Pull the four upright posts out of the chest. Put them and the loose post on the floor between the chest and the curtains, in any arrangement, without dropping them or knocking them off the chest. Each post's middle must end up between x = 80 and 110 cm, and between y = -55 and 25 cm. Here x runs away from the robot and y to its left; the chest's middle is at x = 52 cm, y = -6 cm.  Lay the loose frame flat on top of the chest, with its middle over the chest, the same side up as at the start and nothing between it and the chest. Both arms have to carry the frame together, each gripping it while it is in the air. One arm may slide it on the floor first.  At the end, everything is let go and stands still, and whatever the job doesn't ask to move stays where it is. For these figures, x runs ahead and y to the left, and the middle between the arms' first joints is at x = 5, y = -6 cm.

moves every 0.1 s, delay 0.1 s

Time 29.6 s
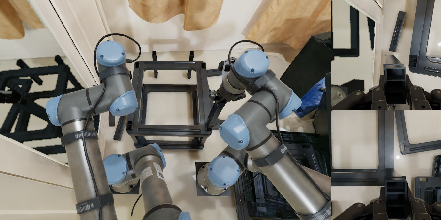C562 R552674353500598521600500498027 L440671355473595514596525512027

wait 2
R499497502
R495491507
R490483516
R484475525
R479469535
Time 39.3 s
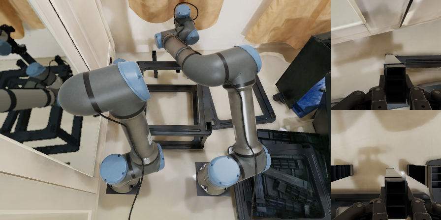C562 R517735491500598521600500498027 L422752408474596504517500598027

R500516499 L502501516
R500516499 L502501516
R500516499 L502501516
R500516499 L502500516
R500517499 L502501516500500499490
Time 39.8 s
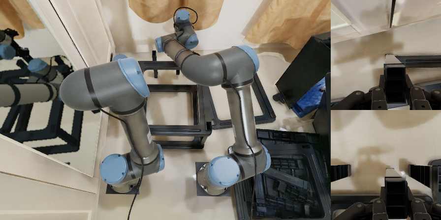C562 R517742491500598521600500498027 L422752415475597505518500598027

R500517499 L502501517
R500517499 L502501516
R500516499 L502501516499500499490
R500516499 L502501516
R500516499 L502501516
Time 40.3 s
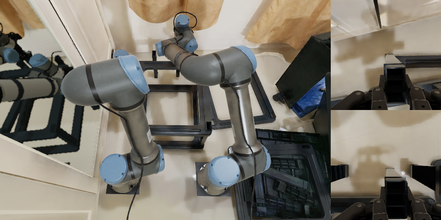C562 R517749491500598521600500498027 L423752422476597504518500598027

R501516499 L502501516
R500513499 L502501516
R500510499 L502501516500500499490
R500507499 L502501516
R501507499 L502501516
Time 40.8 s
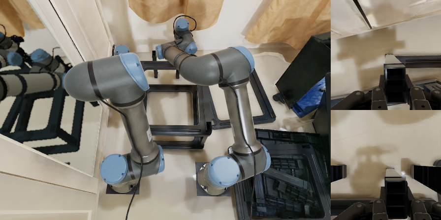C562 R517754491500598521600500498027 L424752429477597504518500598027

R501504498499501500528 L502501516
R500503498499501500528 L502501516500500499490
R500501499499500500528 L502501516
R500500500500500500518 L502501516
R500500500500500500505 L502501516499500499490
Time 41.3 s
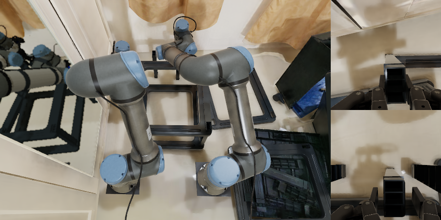C562 R517756491500598521600500498051 L425751437478597505518500598027

L502501516
L503501517
L503502516
R500494499 L502502516500499499490
R500488499 L502502515
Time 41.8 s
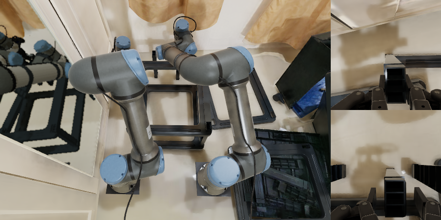C562 R517756491500598521600500498054 L425751444479598504518500598027

R500483499 L502501516
R500482500 L502501516
R500487501 L501501511
R500487501500500500528 L502501510499500499490
R500485501500500500528 L502502511
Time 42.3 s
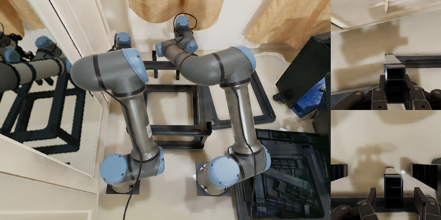C562 R518750491500598520600500498055 L426751450479598504517500599027

R500481500500500500526 L502501516
R500481500501500500513 L502502516
R500487500 L502501510
R500487501 L502502510500500499490
R499487500 L502501512
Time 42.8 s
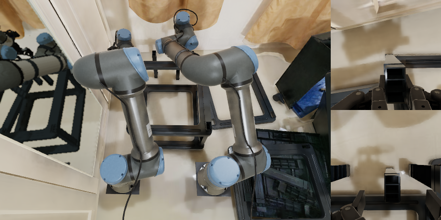C562 R518744491500598521600500498082 L427751456480598503517500599027

R499482500 L502501517
R499481500 L502502516500500499490
R499487500 L502502510
R499487500 L502502510
R499485500 L502501511
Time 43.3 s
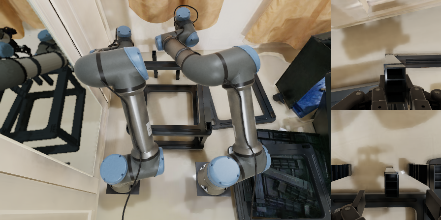C562 R518738491500598521600500498082 L427751462482598503517500599027

R499481500 L502501516500499499490
R499481500 L502502516
R499487500 L501502510
R499486500 L502502510
R499485500 L502502511
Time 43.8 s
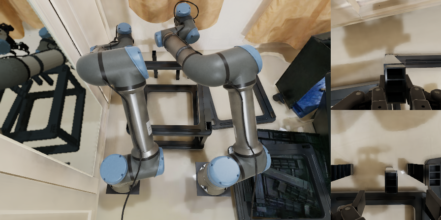C562 R518732491500598521600500498082 L428751468483598503516499599027

R499481500 L503502517
R500481501 L503502516499500499490
R500487501 L502501510
R500487500 L502501510
R500487500 L503502510
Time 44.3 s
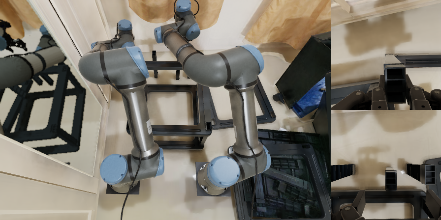C562 R518726491500598521600500498082 L429751474483599503516500599027

R500483500 L503502514
R499485500 L503502512
R500486500 L502502511500499500490
R500490500 L502502507
R500491500 L502502506
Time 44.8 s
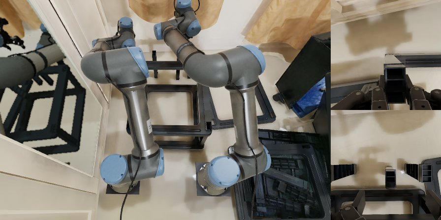C562 R518721491500598521600500498082 L429751479483599503515500599027

R500491500 L502502506
R499489500 L503502508
R499489500 L502502507
R500490500 L502501507
R500491500 L502502506
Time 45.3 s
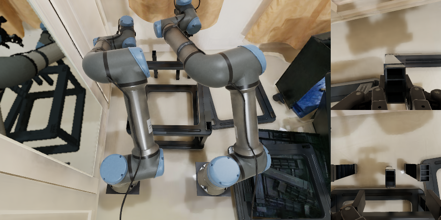C562 R518718491500598521600500498082 L430751482483599503515500599027

R500492500 L502502505
R500493500 L502502505
R499493500 L501502504
R499493500 L502502504
R500494500 L501502503
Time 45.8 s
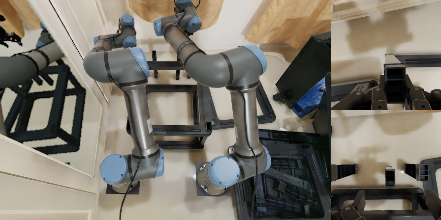C562 R518715491500598521600500498082 L431751484483599503515500599027

R500495500 L501501503
R500496500 L501503501
R500497500 L501504499
R500497500 L501505498
R500497500 L500505498
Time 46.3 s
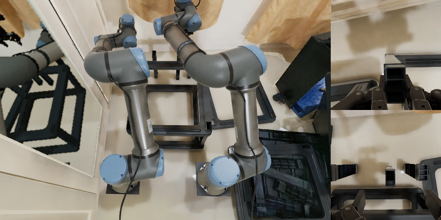C562 R518714491500598521600500498082 L431752485483599503515500599027

R500498500 L500504499
R500498500 L500504498
R500498500 L500505498
R500498500 L500505498
R500498500 L499503499
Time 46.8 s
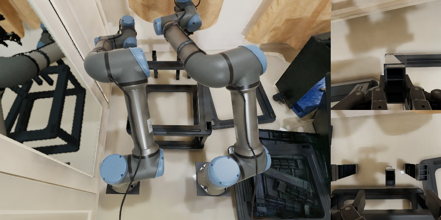C562 R518714491500598521600500498082 L431753484483599503515500599027

L499504498
L499504498
L499503499
L499502499
hold
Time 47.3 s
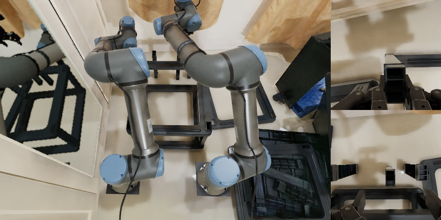C562 R518714491500598521600500498082 L431754484483599503515500599027

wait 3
L499501500500499501528
L500501500500499501528
L500501500500500500528
L502501501500501500519
L502501500500500500507
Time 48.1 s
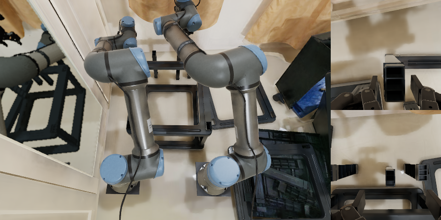C562 R518714491500598521600500498082 L431754484483598503515500599051

hold
hold
hold
hold
hold
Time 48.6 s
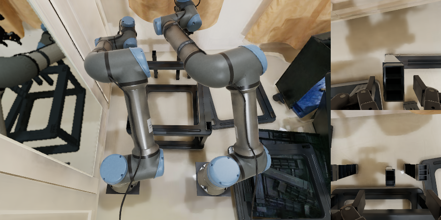C562 R518714491500598521600500498082 L431754484483598503514500599054

hold
hold
L500494500500500500512
L500488500500500500512
L500483500500500500511
L499479502
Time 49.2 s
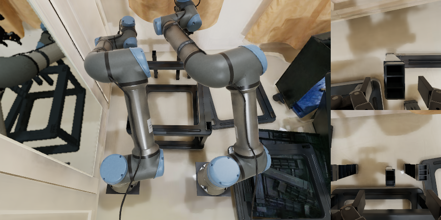C562 R518714491500598521600500498082 L431753483483598502514500599066

L499480502
L500480501
L500480501500500500522
L500480501500500500522
L499479502500500500520
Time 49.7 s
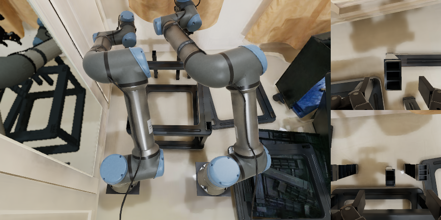C562 R518714491500598521600500498082 L431745484483598502514501599074

L500480501501500500508
L500479501
L500480500
L499480500
L499480501
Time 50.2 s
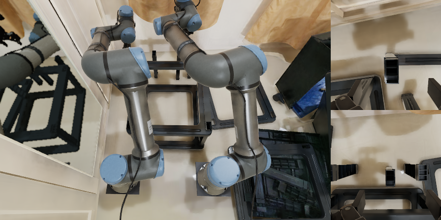C562 R518714491500598521600500498082 L431738484483598502514500599088

L499486501
L499492501
L499496501
L499496501
L499496500
L499497500
L499497500
L499497501
L499497501
L499497500
L500498500
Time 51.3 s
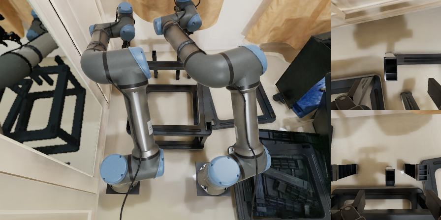C562 R518714491500598521600500498082 L431734484483598502514500599088

L499498500
L499498500
L499498500
L499498500
L499498501
L499498501
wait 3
R509497500
R535490500499499499500
R572481498498497499500
R608472492498496499500
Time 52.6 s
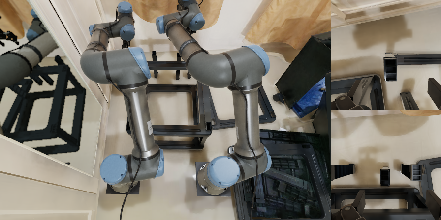C562 R525712491501598520600500498082 L431734484483598502514500599088

R634464483498495500500
R650460470498495500500
R599474477498497500500
R600472467499497500500
R609470455499496500500
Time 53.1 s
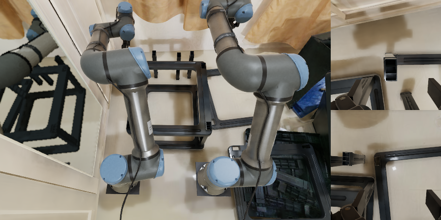C562 R579697482500598518600499505082 L431734484483598502514500599088

R597473459499496500500
R585475455499497501500
R584475448500496501500
R603468432500496501500
R574476444500496500500
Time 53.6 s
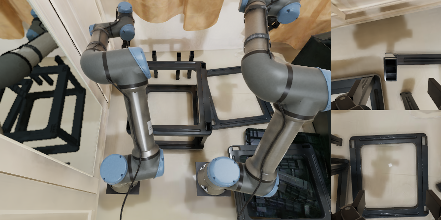C562 R623684460498599517599500511082 L431734484483598502514500599088

R545486463
R519493484
R504499496
hold
hold
